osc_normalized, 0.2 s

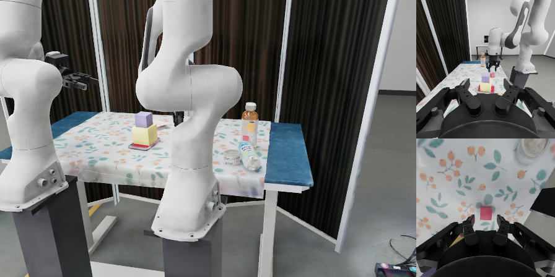R 345 -90 75, -1 -1 -100, -91 -42 1, 57. L 384 287 246, 6 -97 -23, -100 -6 0, 85. Camera -744 -488 519, 90 23 -37, 25 -97 0

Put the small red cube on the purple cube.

[-0.003, -0.001, -0.063, 0.001, 0.001, -0.042, -0.34, 0.000, 0.000, 0.000, 0.000, 0.000, 0.000, -1.00]
